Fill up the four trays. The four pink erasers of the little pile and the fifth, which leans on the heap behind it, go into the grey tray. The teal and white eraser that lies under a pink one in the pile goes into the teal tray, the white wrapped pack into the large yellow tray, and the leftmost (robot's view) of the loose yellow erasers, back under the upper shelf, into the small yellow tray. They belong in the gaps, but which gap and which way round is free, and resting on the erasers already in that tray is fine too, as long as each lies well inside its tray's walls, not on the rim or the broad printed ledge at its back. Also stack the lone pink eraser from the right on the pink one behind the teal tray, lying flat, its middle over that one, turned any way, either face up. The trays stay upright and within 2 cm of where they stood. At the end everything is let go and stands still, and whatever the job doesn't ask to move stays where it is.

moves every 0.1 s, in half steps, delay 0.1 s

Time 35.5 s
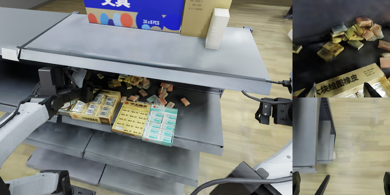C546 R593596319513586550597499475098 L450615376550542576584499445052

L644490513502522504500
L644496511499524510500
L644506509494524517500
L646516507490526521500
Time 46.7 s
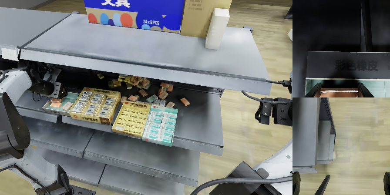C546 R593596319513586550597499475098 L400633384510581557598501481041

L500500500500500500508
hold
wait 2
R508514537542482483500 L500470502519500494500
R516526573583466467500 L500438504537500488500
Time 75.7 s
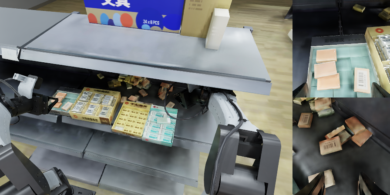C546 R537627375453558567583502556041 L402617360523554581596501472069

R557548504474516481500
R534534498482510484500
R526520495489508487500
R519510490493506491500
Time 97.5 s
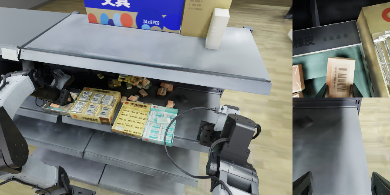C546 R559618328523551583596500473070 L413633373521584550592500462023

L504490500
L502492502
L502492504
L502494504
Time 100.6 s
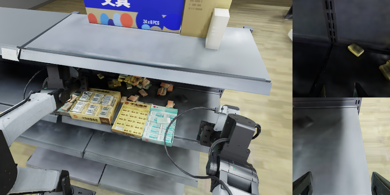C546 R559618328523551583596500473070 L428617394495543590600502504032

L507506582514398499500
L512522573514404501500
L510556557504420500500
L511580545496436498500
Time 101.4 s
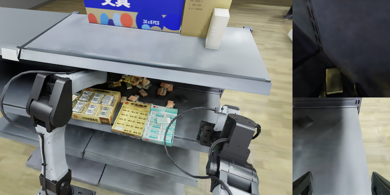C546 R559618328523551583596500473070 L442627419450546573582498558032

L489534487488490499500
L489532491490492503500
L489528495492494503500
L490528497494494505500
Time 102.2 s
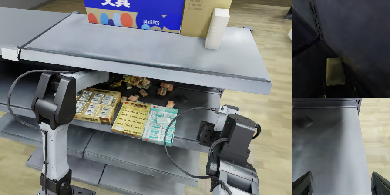C546 R559618328523551583596500473070 L442633418448551568580500560032

L496494498
L498494500
L500496500
hold
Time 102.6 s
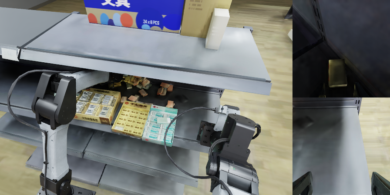C546 R559618328523551583596500473070 L441632417447550568579501561032

hold
hold
hold
hold
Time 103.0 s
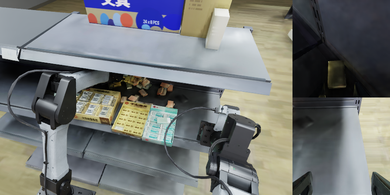C546 R559618328523551583596500473070 L441632418447549569579500561032

hold
hold
hold
hold
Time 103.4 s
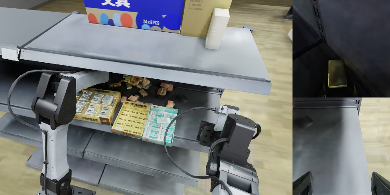C546 R559618328523551583596500473070 L441632418447550568579501561032

hold
L498504500494506497500
L498510502487512493500
L500514504483518490500
L495514507485516490500
L495512509489512491500
L497508508491510493500
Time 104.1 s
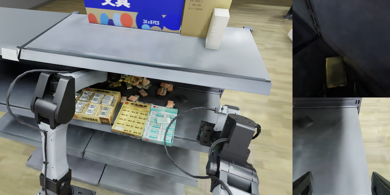C546 R559618328523551583596500473070 L440635418452555568582502557032

L499508508495506494500
L495508511498502498500
L493506511
L493512513
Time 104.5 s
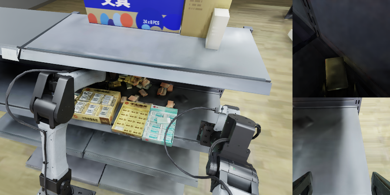C546 R559618328523551583596500473070 L440636419454557568583501556032

L491518513
L493518513
L495516511
L497516508496500498500
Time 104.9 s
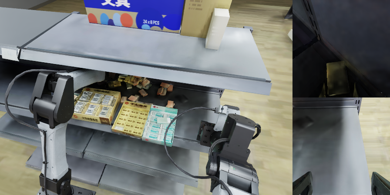C546 R559618328523551583596500473070 L439635420453556568583500556032

L499516506
L499516506
L499516506
L499516506
L499516508
L499514508
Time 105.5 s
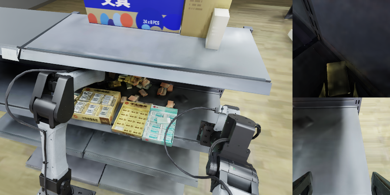C546 R559618328523551583596500473070 L439636420453557568583501556032

L501508506
hold
hold
hold
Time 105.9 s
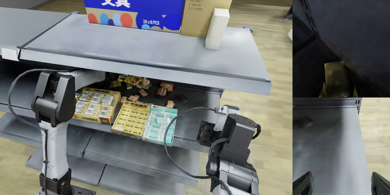C546 R559618328523551583596500473070 L438638420454558567583501556032

hold
hold
L500500500502500500476
L500500500502500500476
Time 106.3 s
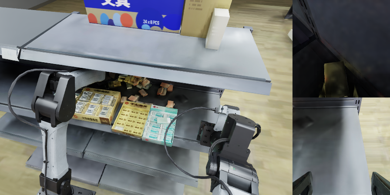C546 R559618328523551583596500473070 L438637420454558567583501556029

L500500500502500500484
L500500500502500500484
L500500500502500500484
L509478489506500503490
L516458478511500507490
L516434478521498512490
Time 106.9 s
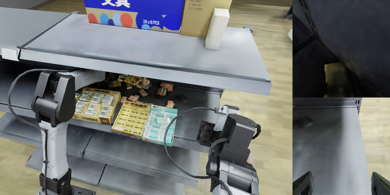C546 R559618328523551583596500473070 L438638420454557567583501556025

L514412480530498517490
L512390483539500522490
L508380481543502524490
L528392459530516517490
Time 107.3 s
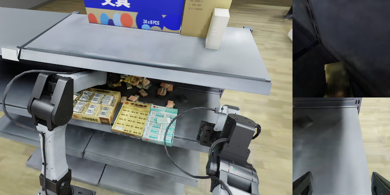C546 R559618328523551583596500473070 L441631418451547573583501555024

L550404440517532510490
L573418410508548503490
L587432388502558500490
L594456367496564500490
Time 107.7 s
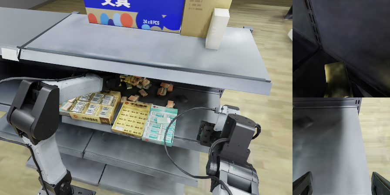C546 R559618328523551583596500473070 L447621407461539583591502542024

L600476359494568501490
L597498353490570503490
L593512349487570505490
L588518348478568504490
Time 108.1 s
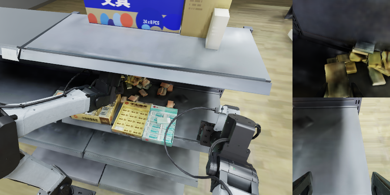C546 R559618328523551583596500473070 L462618385491542590600501510024

L586524346472566505490
L581532351466562506490
L573546355463558508490
L562564387465546510490
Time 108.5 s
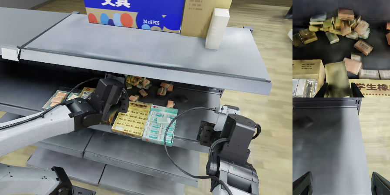C546 R559618328523551583596500473070 L476618362521551584597501475024

L553574412471536507490
L529568453482520504490
L516558480494510501490
L505544493498502500490
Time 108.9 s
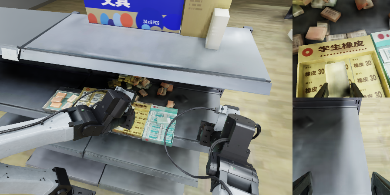C546 R559618328523551583596500473070 L484628350532562571591500459024

L504530496500502500490
L504512496
L504504496
L506500495
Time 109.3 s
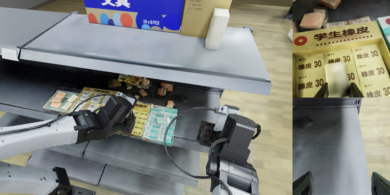C546 R559618328523551583596500473070 L483634350531564571591501459024

L504500496
L504500496
L504500496
L504500496
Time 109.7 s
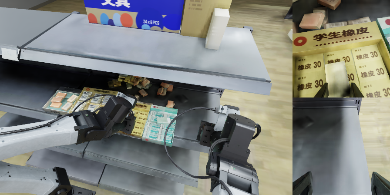C546 R559618328523551583596500473070 L483634350531563571591501459024

L504498496
L502498496
hold
L500496500
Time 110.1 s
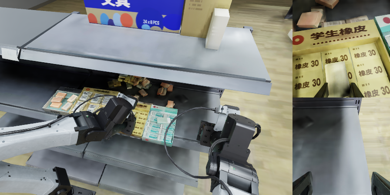C546 R559618328523551583596500473070 L484634349532564570591501458024

L498496500
L500496500
hold
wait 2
L500498500500500498514
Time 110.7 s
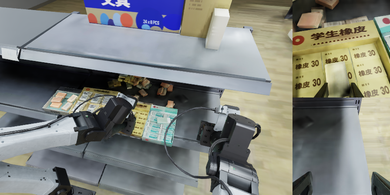C546 R559618328523551583596500473070 L484634349532563571591501458024

L500498500500500498510
L500500500500500500508
hold
hold
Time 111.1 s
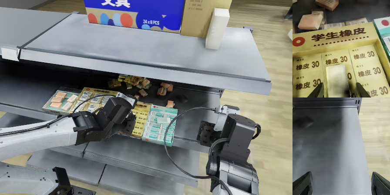C546 R559618328523551583596500473070 L484633349532563571591500458035

hold
L492474499
L484444498498498504500
L475420497
L469406495
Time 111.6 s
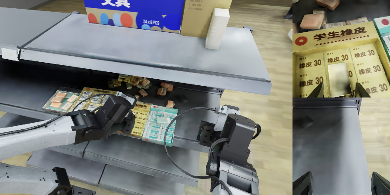C546 R559618328523551583596500473070 L483630349532563570591501458035

L440430484
L411456477495498511500
L390470471495498513500
L386470470497498510500
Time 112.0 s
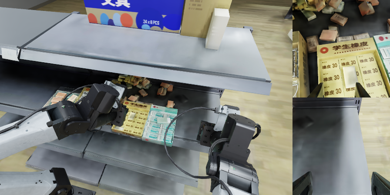C546 R559618328523551583596500473070 L475618347532561572592499460035

L386466470499500508500
L390466468501502506500
L398470465501506506500
L409472461499510506500
